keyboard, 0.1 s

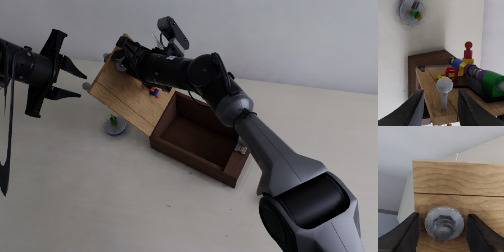R -136 420 483, -78 32 54, 45 88 13, 43. L -233 428 426, 45 80 40, 31 -56 77, 33. Camera 697, 0 80 60, 100 0 0

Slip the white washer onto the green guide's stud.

R> x1
